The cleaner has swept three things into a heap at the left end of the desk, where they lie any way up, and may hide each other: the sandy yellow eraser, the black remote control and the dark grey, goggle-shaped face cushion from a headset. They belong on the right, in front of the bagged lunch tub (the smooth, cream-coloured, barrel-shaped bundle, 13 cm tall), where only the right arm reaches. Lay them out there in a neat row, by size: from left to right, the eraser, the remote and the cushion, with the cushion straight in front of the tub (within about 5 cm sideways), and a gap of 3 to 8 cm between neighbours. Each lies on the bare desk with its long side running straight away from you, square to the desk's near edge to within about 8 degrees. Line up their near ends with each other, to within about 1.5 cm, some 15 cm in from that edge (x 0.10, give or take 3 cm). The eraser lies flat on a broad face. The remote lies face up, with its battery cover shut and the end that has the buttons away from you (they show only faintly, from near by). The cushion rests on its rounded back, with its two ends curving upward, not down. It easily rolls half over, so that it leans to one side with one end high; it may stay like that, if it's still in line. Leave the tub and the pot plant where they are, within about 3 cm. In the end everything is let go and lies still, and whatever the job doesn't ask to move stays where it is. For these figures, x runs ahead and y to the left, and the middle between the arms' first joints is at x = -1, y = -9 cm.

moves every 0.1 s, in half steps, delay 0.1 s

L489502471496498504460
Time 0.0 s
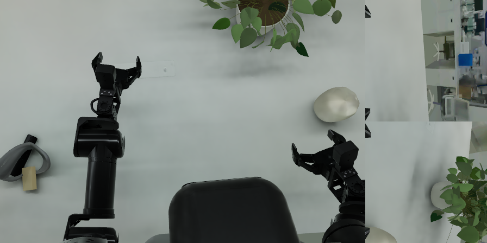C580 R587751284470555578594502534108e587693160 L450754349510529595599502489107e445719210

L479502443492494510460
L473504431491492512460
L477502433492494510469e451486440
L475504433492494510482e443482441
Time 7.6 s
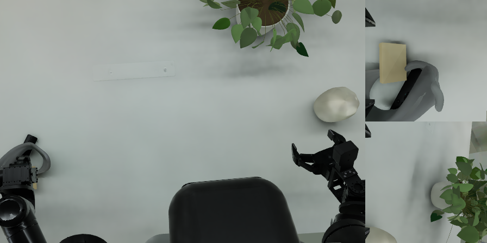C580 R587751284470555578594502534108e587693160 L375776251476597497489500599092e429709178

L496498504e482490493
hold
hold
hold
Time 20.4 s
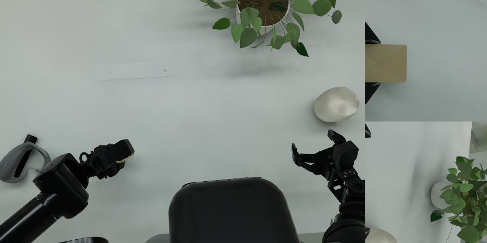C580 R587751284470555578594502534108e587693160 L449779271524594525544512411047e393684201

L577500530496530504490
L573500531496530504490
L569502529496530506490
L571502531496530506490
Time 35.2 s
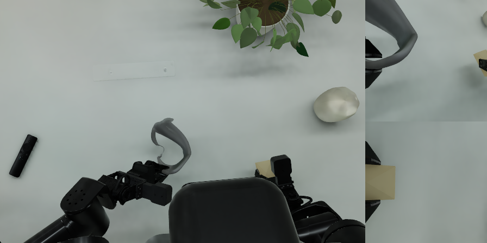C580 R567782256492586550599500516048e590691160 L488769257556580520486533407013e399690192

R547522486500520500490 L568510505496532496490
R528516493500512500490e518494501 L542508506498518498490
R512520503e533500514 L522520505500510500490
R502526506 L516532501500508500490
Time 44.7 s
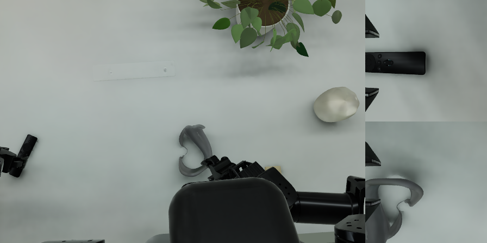C580 R517775259462591514458469585046e615703230 L362786269507598516407501538068e386669210

R484530501 L510532506
R486524503 L506524508
R492512502 L504514506
R494510502 L504510506
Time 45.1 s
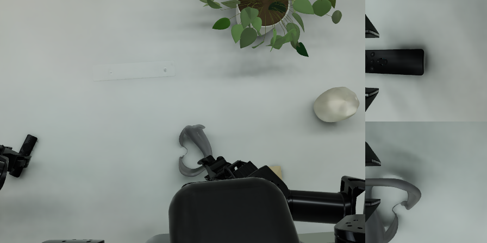C580 R515781259462592514458470585046e612705230 L362791270507598516407501538068e388675212

R492512502 L502510504
R492512502 L506512504
R492510502 L504512504
R492508502 L506512504
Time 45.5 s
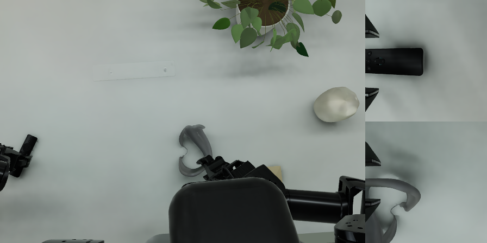C580 R514783260462592514458470585046e610706230 L362793270507598516407501538068e389676212

R492508502 L504510504
R494508500 L504508504
R496504500500500500460 L504504504500502500460
R496500500498500500460 L504502502500502500460
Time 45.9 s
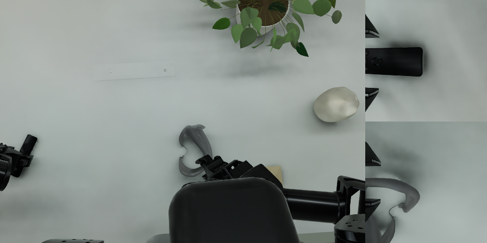C580 R514785260462592514458470585034e610706230 L362794271507599516408501538057e390678213

R496498500498500500468 L504502504500500500460
R496498502500500500487 L504502504500500500461
R498498504500500500492 L504502502500500500464
R498498502500500500492 L502502500500500500464
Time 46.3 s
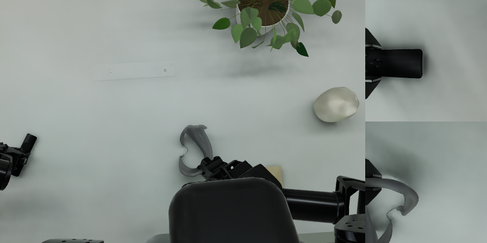C580 R513785260463592513458470586010e609706230 L362794271507599516408501538036e390678213

R498498502500500502492 L502502500500500500464
hold
hold
hold
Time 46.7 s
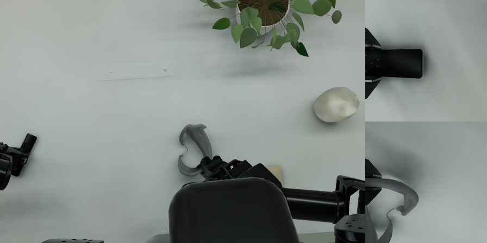C580 R513785260462592513458470585010e610706230 L362794271507599516408501538036e389676213

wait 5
R502466498 L504458500
R504432498 L504414500
R520440501 L514410505500500502490
R538462502 L538436504500498502490
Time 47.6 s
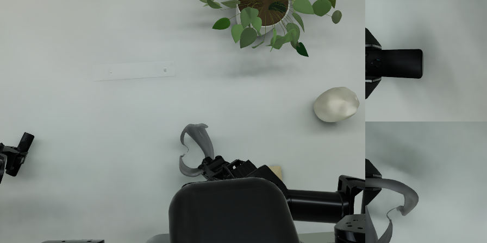C580 R514777259462592513458470586010e612704230 L364784271507598516407501537036e386669211

R548476502 L554456503500496498490
R548484498500498498492 L552470504500494500490
R554494497 L562484507500494502490
R556498497 L572490507500494500490
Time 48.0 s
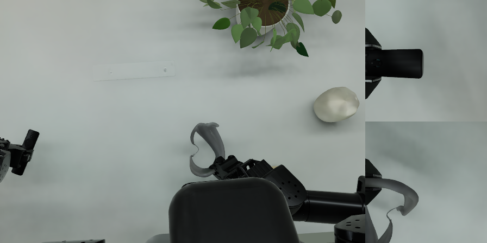C580 R525772259462592513457470585010e622697229 L377776272506598516405501532036e383660210

R556500497 L568488509500494498490
R556498499 L566488511500494500490
R556500499500498498492 L570492511500492500490
R556500499 L573490514502492498490
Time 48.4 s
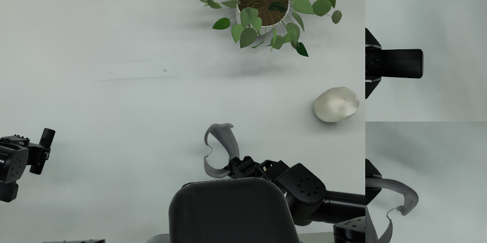C580 R535772259462592513456470585010e629689226 L389775273505599516404501526036e384661210

R558500497 L571488515502492498490
R558500497498498498492 L571490513502494500490
R558500497 L571490513502494500490
R558498501 L571490513502492498490
